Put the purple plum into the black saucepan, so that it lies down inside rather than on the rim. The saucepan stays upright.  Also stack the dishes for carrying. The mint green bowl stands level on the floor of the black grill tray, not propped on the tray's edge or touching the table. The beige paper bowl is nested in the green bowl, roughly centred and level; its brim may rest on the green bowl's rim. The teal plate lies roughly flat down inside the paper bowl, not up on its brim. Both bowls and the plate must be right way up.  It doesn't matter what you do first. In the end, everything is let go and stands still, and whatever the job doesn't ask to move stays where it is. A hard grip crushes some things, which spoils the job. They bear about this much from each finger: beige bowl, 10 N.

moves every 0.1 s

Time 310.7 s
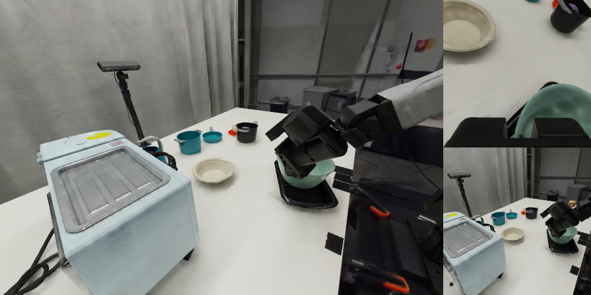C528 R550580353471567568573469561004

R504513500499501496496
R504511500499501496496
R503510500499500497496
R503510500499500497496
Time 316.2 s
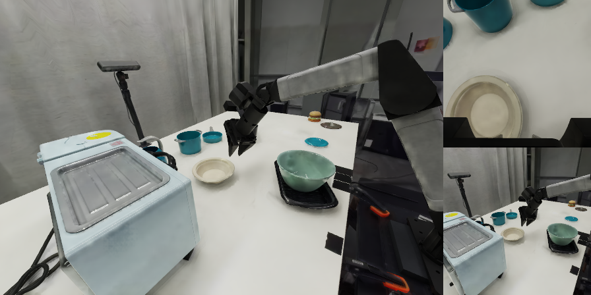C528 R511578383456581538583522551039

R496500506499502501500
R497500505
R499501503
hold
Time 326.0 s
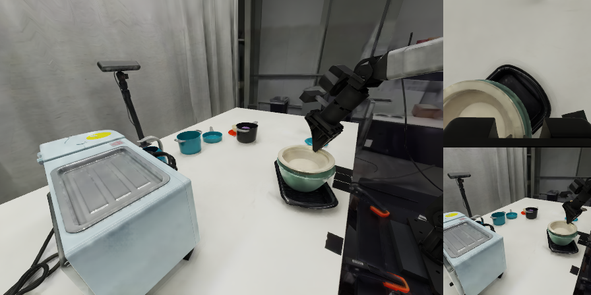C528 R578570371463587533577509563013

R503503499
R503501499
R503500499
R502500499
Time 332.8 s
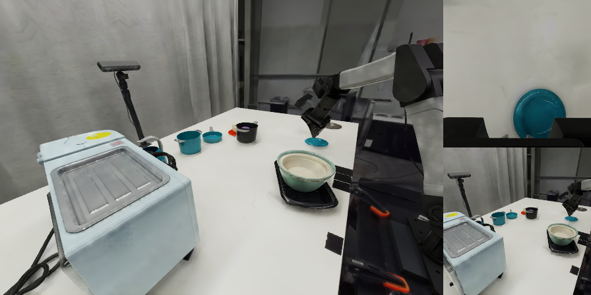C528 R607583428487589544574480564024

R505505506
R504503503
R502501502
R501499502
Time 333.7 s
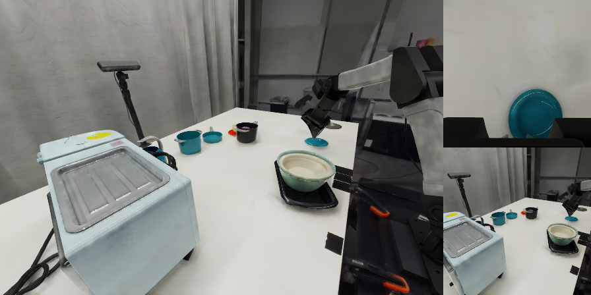C528 R609584430489589544574478563024

R501516506500500500523
R501517504499500500511
R502518501
R501516501
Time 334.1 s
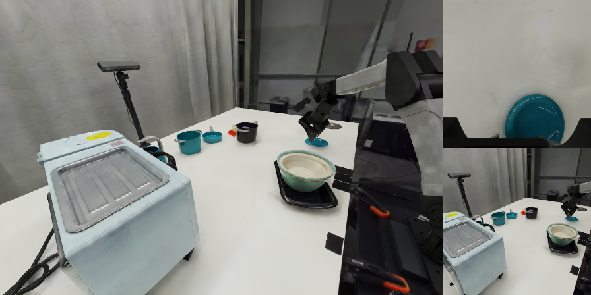C528 R609588433489588546575477562048

R501514500
R500515498
R500515497
R500515496497499500500
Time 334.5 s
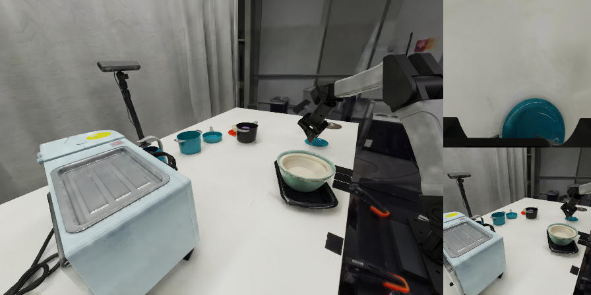C528 R609591435489588547575477562048

R500514495497499500500
R500512496
R500511496
R500511495
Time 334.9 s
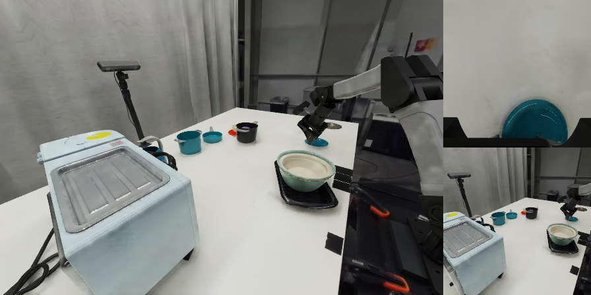C528 R609592435489588546575477562048

R500510495
R500510495
R499511494
R499510494497499500500
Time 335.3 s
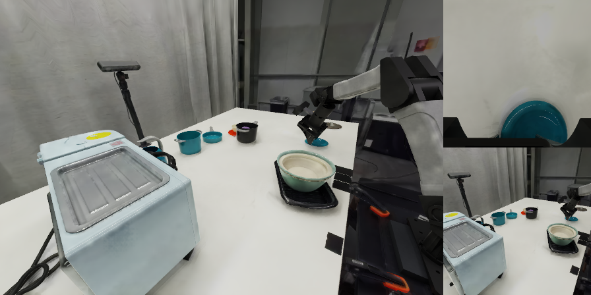C528 R609593436489588547575477562048

R499510493497499500500
R499509494497499500500
R499508493497499500500
R499508494
R499507494
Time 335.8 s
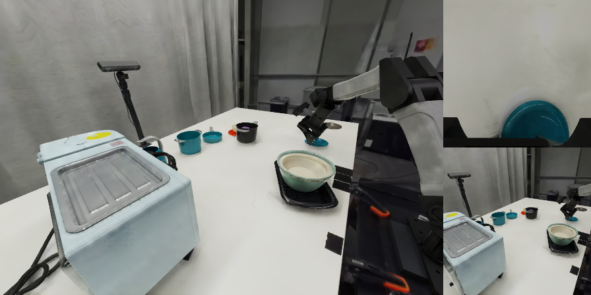C528 R609594435489588546575477562048

R499506495
R499504496
R499502497
R499501498
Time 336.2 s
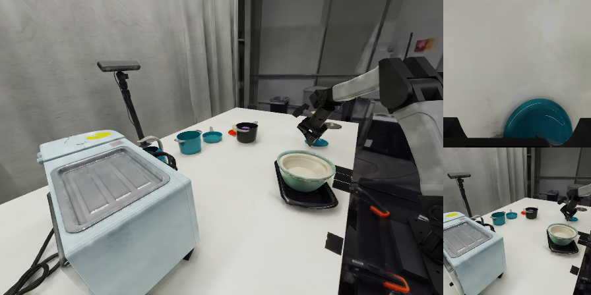C528 R609595434489589545575477562048

hold
hold
R500503499500500500461
R500506499500500500461
R501504500500500499477
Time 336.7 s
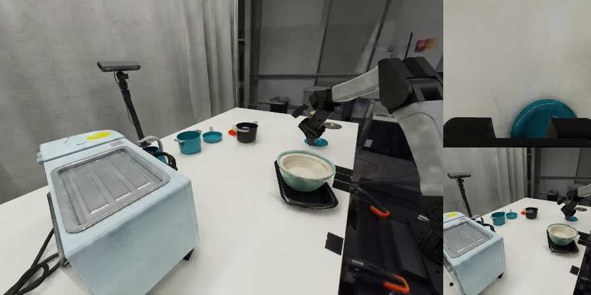C528 R608596433486589543574480564017

R506502502501501498493
R506502501501501498493
R506502501501501498493
R504487498
R502472494
R499453490
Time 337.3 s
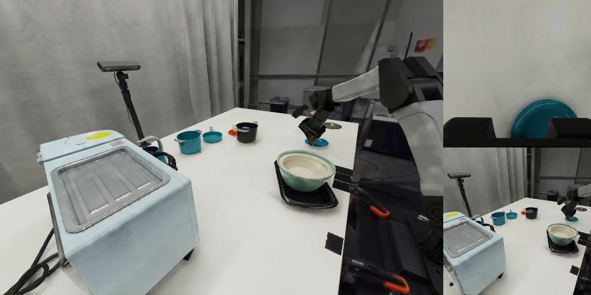C528 R608596433487589543574480564016

R495433490503501498490
R493422501508502499490
R492427513514502500490
R490426513516501501490
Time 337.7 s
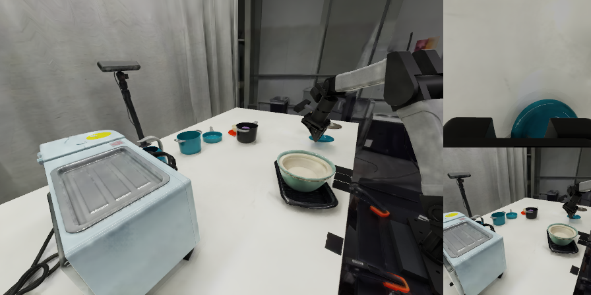C528 R608586426489593535574484565016

R492442509512501501490
R494453509511501501490
R494460511511502501490
R495462509510502501490
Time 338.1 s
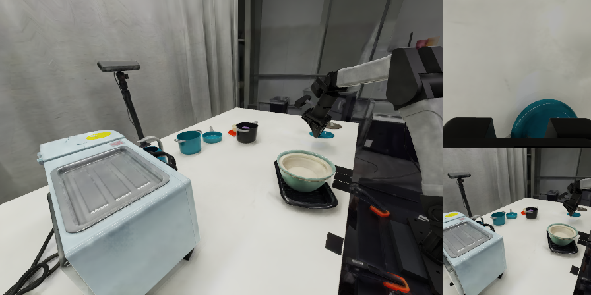C528 R608582426489593536574483565016

R495462509510501500490
R495462510510501500490
R495465508509501500490
R497475505507501501490
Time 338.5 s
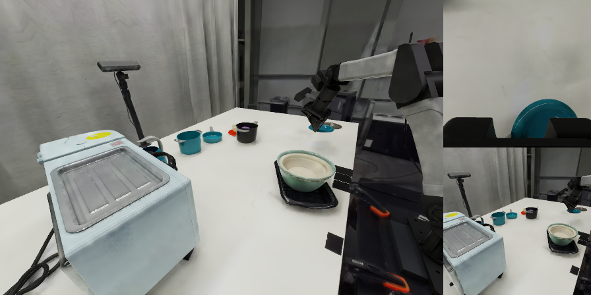C528 R606574428489589543574479563016

R500490501
R501502500500501500504
R501508500
R501508500
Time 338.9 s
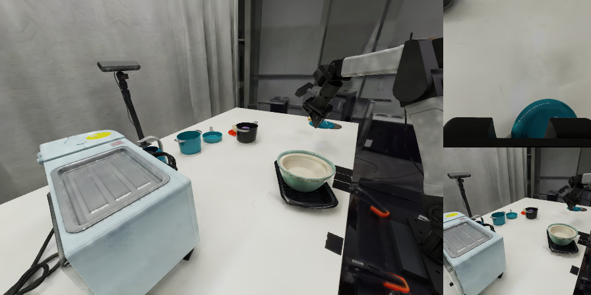C528 R606571428489588546575477562016

R500508500498500500490
R501508500
R500508500498499500504
R500508500
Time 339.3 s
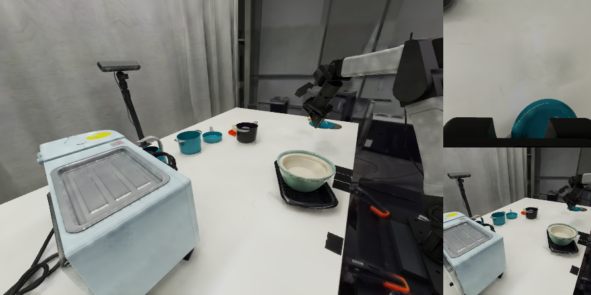C528 R606571428489588546575477562016

R500508500
R500507500
R500507500
R500506500
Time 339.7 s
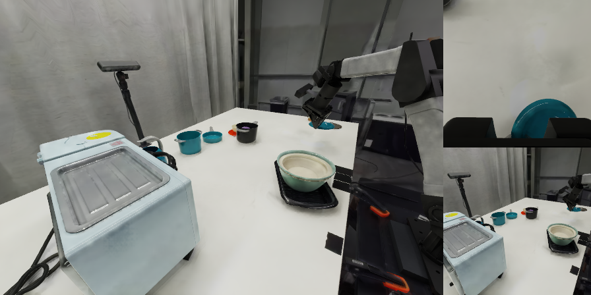C528 R606572428489589545575478562016

R500503500
hold
hold
R501499500500500500490
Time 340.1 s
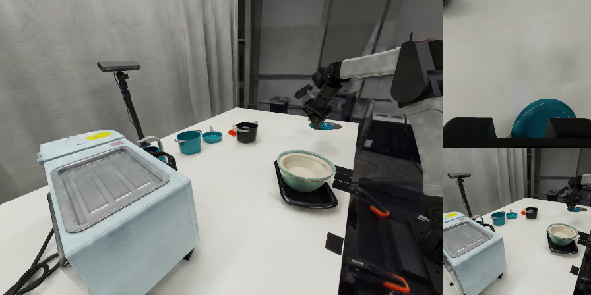C528 R606573428489589544575478563016

R493498490
R486497480500500500504
R478496467
R472486461501501501500
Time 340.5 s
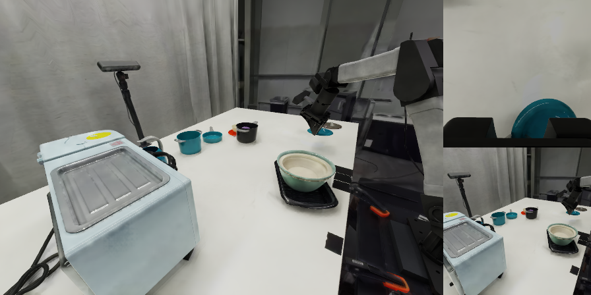C528 R602578422489591539573481565015

R473475464504502502500
R476473466505503502500
R478478464504503502500
R477484461502503501500
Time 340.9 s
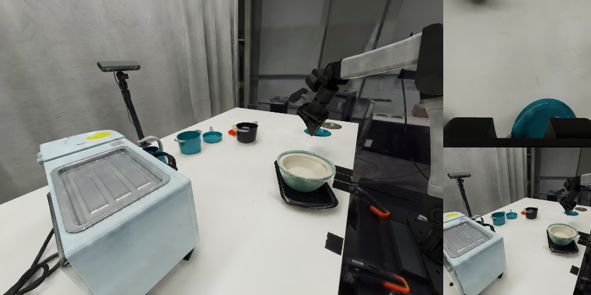C528 R594573411487591540573481566015

R475486460502503501500
R475485460502504502500
R477485460502505502500
R478485461503505502500
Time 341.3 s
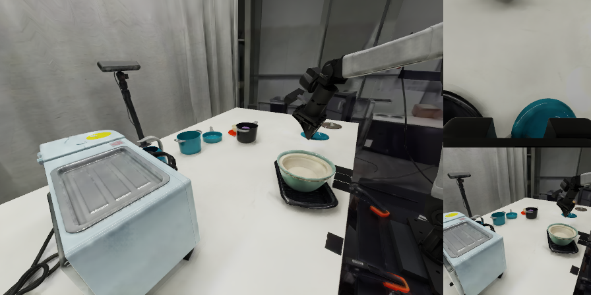C528 R585571399486591539572483567015

R478486459502505502500
R478487459502504502500
R479488458501505501500
R480489457500505501500
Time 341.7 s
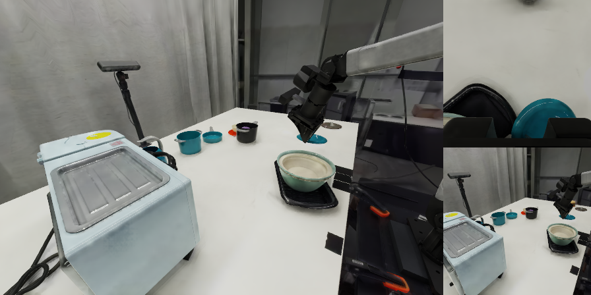C528 R576569387485591538572483567015

R480490458501505501500
R481491458501505502500
R481491458501505502500
R482491458501505502500
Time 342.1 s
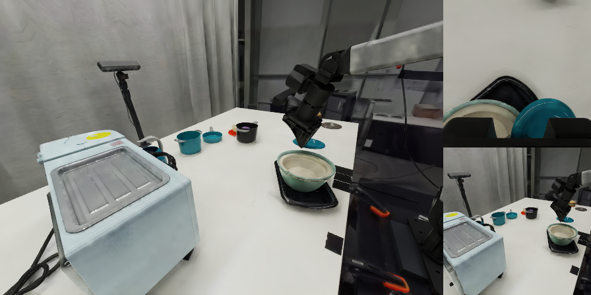C528 R568567374485591537572484568015

R481493459501506502500
R482495459501506502500
R483496460501506502500
R486502463501506502500
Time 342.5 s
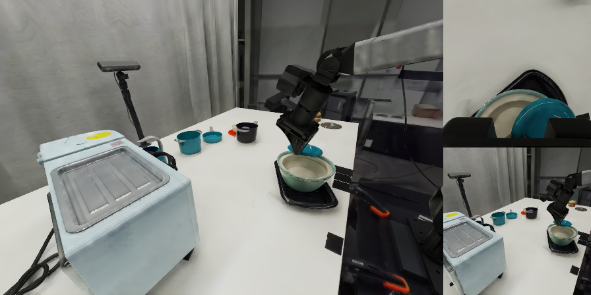C528 R559567362484592536572485568015

R489507469501506502500
R496507478501506502500
R499509488502506502500
R502510493503505502500
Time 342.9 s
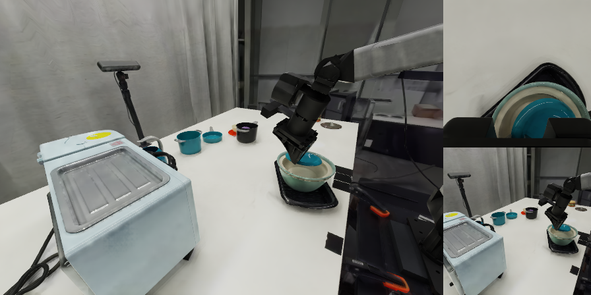C528 R556570356485592536573486567015

R503507494502503502500
R505507494502503501500
R503506496502502502500
R504505496502502501500
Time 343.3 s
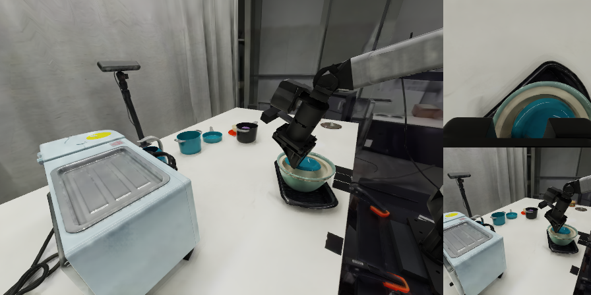C528 R556574356485592536574486565015

R504504496
R503505496
R504505496
R504506495
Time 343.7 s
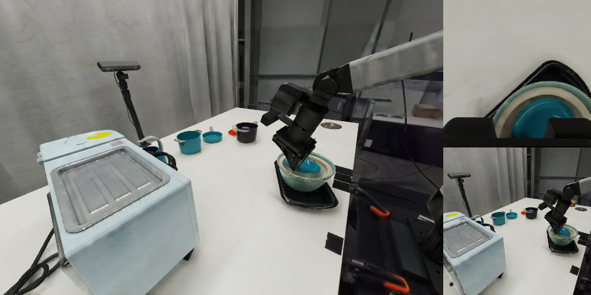C528 R556576356485592537575486565015

R504507496
R504506496
R504503496
R504501496
